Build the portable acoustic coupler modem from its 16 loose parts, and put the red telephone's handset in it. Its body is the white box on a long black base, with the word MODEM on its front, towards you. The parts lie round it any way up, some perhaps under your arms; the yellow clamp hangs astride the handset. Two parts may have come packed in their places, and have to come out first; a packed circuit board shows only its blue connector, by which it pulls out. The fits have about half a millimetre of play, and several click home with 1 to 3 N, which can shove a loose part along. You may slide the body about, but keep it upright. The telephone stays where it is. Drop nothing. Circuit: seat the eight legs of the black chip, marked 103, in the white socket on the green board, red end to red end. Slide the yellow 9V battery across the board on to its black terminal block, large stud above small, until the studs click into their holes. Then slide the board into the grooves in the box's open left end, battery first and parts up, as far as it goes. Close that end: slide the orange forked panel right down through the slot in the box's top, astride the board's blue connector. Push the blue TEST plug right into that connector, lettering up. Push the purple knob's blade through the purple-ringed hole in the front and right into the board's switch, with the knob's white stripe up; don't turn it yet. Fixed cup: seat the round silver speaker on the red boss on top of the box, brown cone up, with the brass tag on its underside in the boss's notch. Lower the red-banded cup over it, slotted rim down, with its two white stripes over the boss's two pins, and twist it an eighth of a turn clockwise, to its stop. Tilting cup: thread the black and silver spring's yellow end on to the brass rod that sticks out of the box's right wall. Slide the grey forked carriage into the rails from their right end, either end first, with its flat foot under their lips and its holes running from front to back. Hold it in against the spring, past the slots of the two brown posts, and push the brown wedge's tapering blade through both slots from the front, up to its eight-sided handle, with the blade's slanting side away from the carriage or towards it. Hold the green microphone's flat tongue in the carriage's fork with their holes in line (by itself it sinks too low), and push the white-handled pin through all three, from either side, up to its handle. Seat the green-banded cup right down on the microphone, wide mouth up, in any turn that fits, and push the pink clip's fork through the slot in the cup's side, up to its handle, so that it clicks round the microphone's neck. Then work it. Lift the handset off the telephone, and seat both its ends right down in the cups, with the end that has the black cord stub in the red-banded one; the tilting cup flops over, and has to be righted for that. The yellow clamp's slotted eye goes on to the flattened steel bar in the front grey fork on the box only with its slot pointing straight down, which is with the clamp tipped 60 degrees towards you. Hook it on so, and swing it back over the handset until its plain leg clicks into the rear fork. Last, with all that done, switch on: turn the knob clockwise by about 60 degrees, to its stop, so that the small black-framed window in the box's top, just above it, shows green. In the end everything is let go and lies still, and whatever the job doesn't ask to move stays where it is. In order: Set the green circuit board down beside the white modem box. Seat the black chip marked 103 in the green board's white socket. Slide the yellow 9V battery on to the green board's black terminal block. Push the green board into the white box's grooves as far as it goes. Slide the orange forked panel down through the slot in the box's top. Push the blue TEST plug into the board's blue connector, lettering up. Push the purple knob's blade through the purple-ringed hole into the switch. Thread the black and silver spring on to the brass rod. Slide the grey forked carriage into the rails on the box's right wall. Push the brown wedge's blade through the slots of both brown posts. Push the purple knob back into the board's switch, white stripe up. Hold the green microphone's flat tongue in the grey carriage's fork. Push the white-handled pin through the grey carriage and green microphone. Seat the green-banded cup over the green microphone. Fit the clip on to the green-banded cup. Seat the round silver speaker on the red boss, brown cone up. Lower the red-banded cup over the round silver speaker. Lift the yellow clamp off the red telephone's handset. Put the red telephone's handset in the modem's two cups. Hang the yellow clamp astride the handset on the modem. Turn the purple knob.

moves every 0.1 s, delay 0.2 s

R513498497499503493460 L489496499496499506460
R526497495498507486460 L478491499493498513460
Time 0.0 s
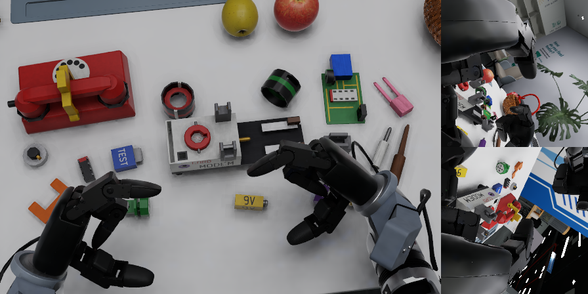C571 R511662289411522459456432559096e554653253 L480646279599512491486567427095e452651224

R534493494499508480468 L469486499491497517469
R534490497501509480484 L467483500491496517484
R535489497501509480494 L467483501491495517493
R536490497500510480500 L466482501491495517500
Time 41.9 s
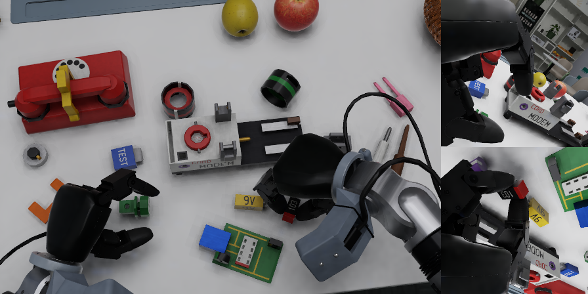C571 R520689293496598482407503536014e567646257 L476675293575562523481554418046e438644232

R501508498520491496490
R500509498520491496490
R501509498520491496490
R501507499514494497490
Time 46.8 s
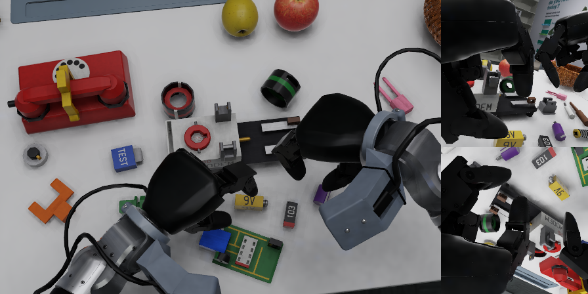C571 R526669301493596474410506544025e570639263 L506675294555583509433550445038e446650244

R515474512491507504500 L517501497503508507500
R518475509491507504500 L515502497503508507500
R524473509489508504500 L517502497504510508500
R526469511489509505500 L519501498504511509500
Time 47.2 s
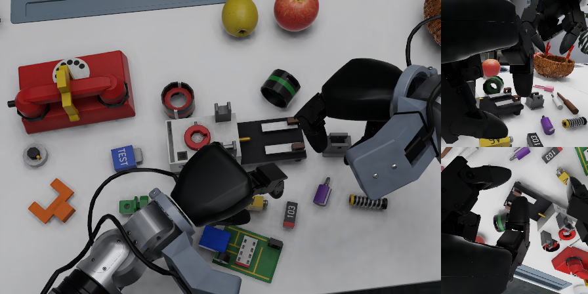C571 R531660305489592462414510549025e571634268 L511675294547588507423545455038e449651250

R529476499488509506500 L518503497504512510500
R532484489487509506500 L517504497505513511500
R530487487489508506500 L514504498505512510500
R517490494495505505500 L514505497505513511500
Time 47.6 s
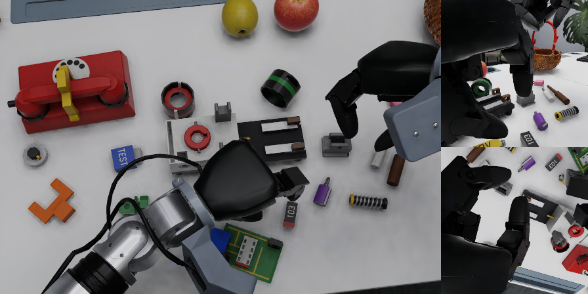C571 R541652305482584449418517555025e573630269 L517676294537593507413537469038e452650255

R507492499499503503500 L513507498505514512500
R503494501 L513509498507517514500
R503494502 L511512498507517515500
R502494502 L508514498507517515500
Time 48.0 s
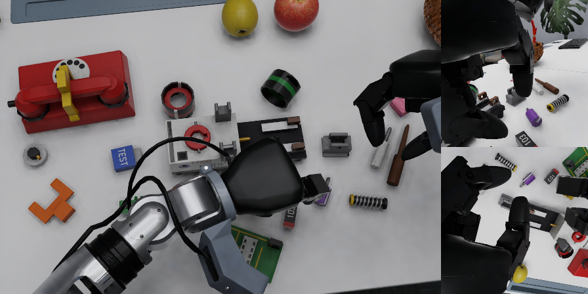C571 R545651303478580444420518557025e575629267 L521678295525597508404526486038e455648262

R502494502 L506514498506515513500
R501495502 L503511498504511510500
R501497502 L503508499503509507500
R500498501 L503506500503507505500
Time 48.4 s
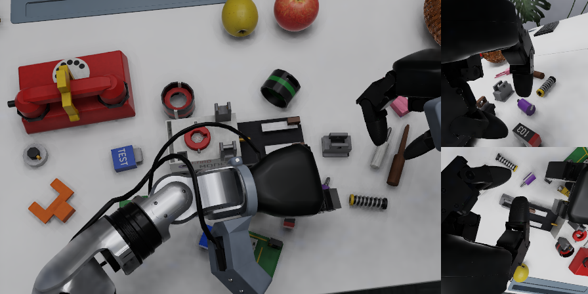C571 R545650304477580445420517558025e575629266 L522683294510599512401510504038e459645268

L504506501503507505500
L503506500503507505500
L504506501503507505500
L503505500502505503500
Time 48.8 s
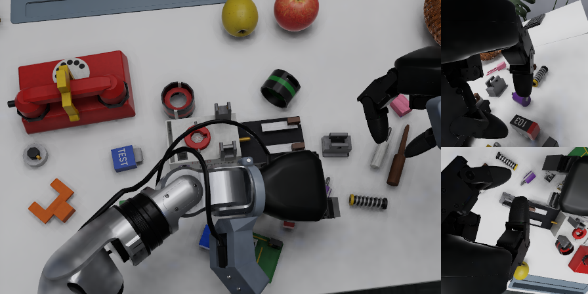C571 R545650304477580445421517558025e575629267 L522686294504599514401502513038e461644271

L503502500502503501500
L503499501
L504497501
L504496501
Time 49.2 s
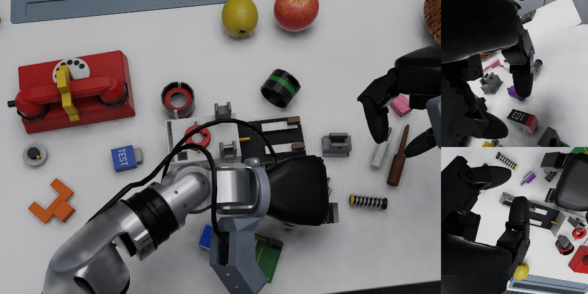C571 R545650304477580445421517558025e575629267 L521688294501599515401498517038e463643272

L504496501
L503497501
L502498501
L502498500
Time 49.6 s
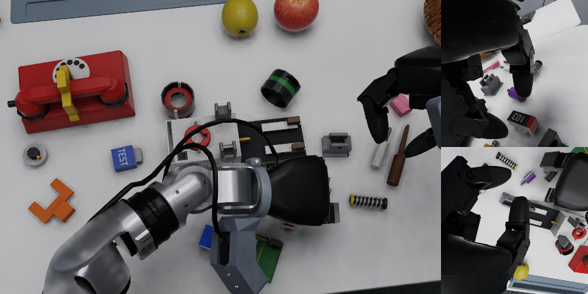C571 R545650304477580445421517558025e575629267 L522688295501599516401499517038e463643272

hold
hold
hold
hold
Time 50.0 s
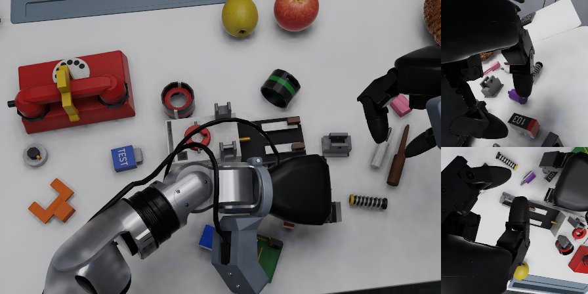C571 R545650304477580445421517558025e575629267 L522687295502599516402499517038e464643272

hold
L500505501500500501494
L499510502500500501494
L499513503500499501495
L497513504
L498509503
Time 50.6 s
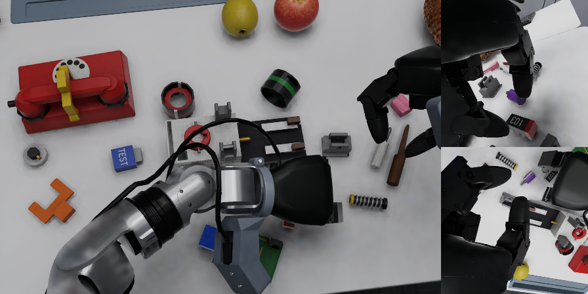C571 R545650304477580445421517558025e575629267 L523689295502599516401499517034e464643272

L497508502
L498508501
L499509501
L499510501
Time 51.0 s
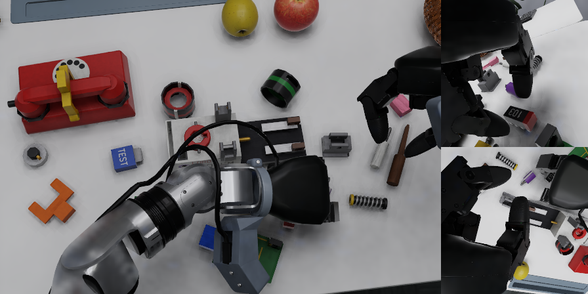C571 R545650304477580445421517558025e575629267 L522692295502599516401499516034e466643272

L498507501
L497504501
L498502501
L498502501
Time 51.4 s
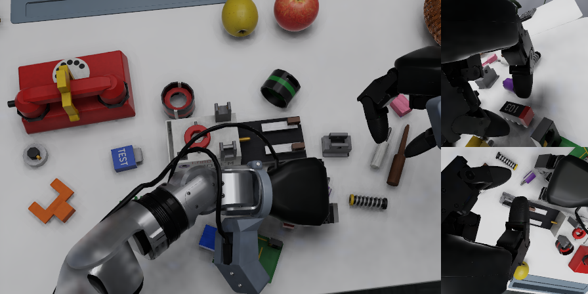C571 R545650304477580445421517558025e575629267 L523693296502599516401499516034e467643272

L498502501
L498502500
L499502500
L499501500500501500467
L499501500500500500467
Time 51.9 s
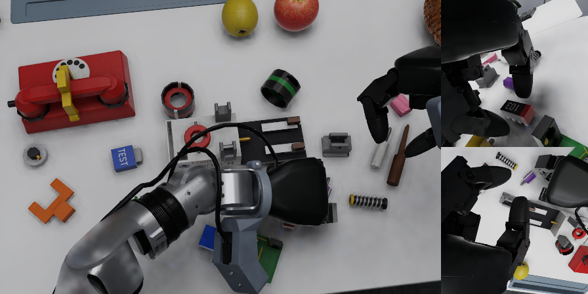C571 R545650304477580445421517558025e575629267 L522694296501599516401499516034e467643272

L500500500500500500478
L500500500500500500489
L500500500500500500489
L500500500500500500489
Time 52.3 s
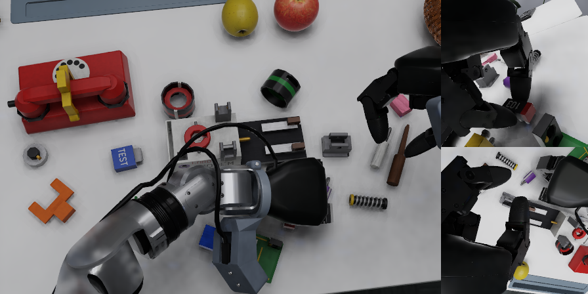C571 R545650304477580445421517558025e575629266 L522694296501599516401499517014e466643272

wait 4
L500496500
L499491500500501500490
R493511492497499496500 L496482497499503500490
R487522485493497492500 L493475493499504499490
R487521486493497492500 L495478494500503498490
R486522485492497492500 L492479489500503497490
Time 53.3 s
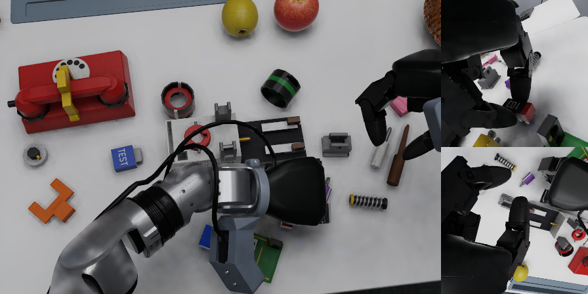C571 R543653301480579442421521557025e575630266 L520690295500599516402496519014e463643272

R484526483491497490500 L485481485499503498490
R486522485493497492500 L486484487499502498490
R486523485493497491500 L486488484499503498490
R487524484493497491500 L482494483499503498490
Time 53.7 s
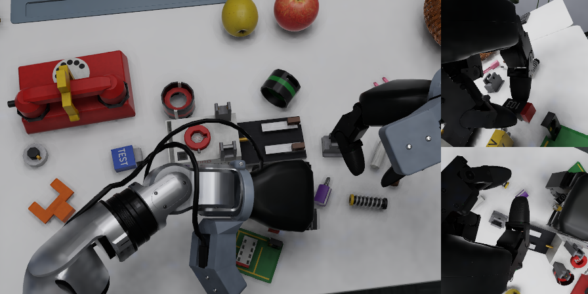C571 R539660296490575434421534551025e574633264 L515684292501599517403497522014e456642270

R486523485493497491500 L480496484499503499490
R492514491496498494500 L487501487499504498490
R497507496498499497500 L491507490499503498490
R499503499 L491511492499503499490
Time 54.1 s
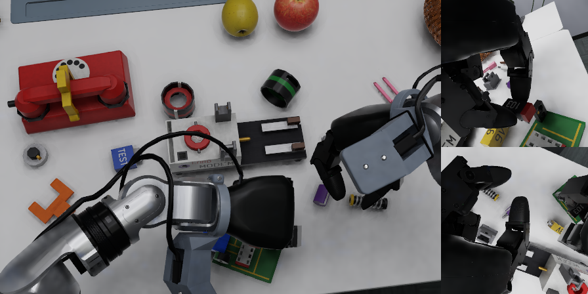C571 R535667291497570429423544547025e573635264 L509683286503599516404498526014e450642267

R499502499 L492512493
L493510494499502500490
L494508496
L496508497
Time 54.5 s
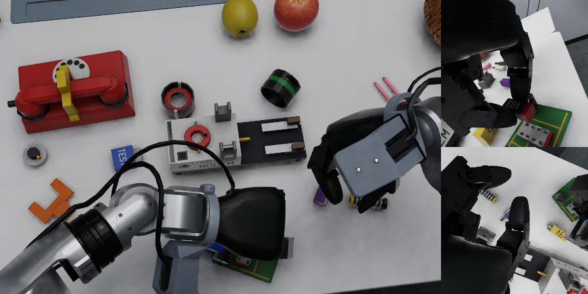C571 R535667291498570429424545546025e573635264 L507686284504599516404499529014e448642265

L497509498
L498510498
L499510498
L499508498
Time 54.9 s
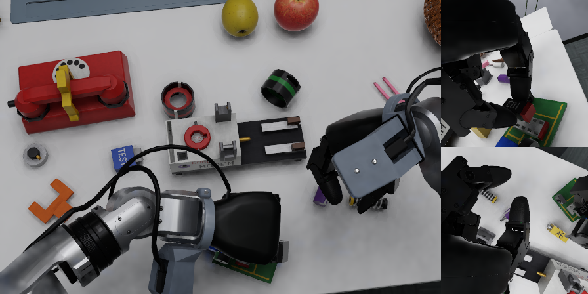C571 R535667290499570429424545546025e573635264 L506688284504599516405499530014e448643265

L499505498
L499503498
L500502498
L500502498
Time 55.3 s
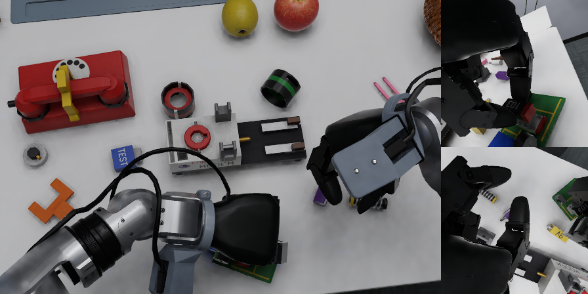C571 R535667290499570429424545546025e572635264 L506690284504599516405499530014e449643264

L499502498
hold
hold
hold
hold
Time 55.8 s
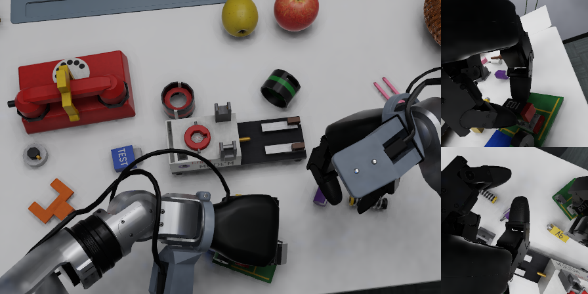C571 R535667290499570429424545546025e572635264 L506690283504599515405499530014e449643264

L500501500500501499490
L500503500
L500505500
L500505500
L500504500
L500503500
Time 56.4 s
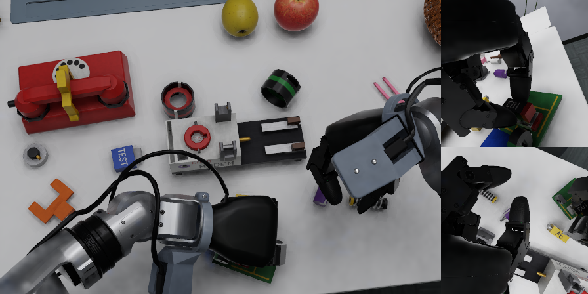C571 R535667290499570429424545546025e572635264 L506691283505599515405500530014e449643264

L499503500
L499503500
L500502500
hold
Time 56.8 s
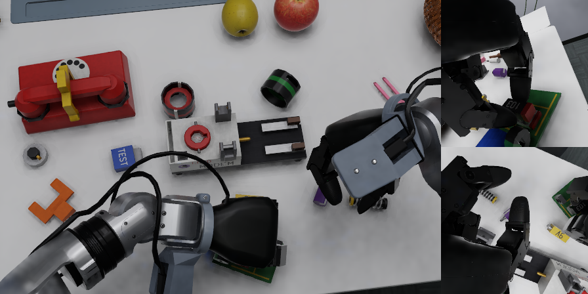C571 R535667290499570429424545546025e572635264 L506692283505599515405500530014e449644264

hold
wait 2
L499502500
L498503499
L498503499500500501490
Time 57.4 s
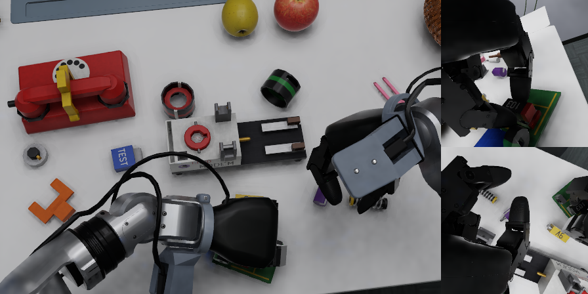C571 R535667290499570429424545546025e572635264 L506693283505599516405500530014e450644264

L498503499
L497504499
L497504499499500502490
L496505498
